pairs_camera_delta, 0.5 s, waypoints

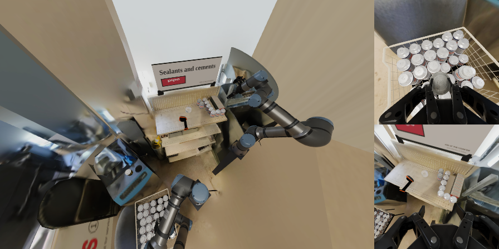R 406 -269 991, -32 20 93, 77 -51 37, 87. L -292 1063 1116, -47 52 72, 0 -81 58, 42. Camera 1072, 0 -58 -81

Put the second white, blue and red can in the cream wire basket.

R: position x=+0 y=+0 z=+0 grip=+1 | L: position x=+0 y=+46 z=+65 rotation rx=+0.1 ry=+0.2 rz=+0.3 grip=-16
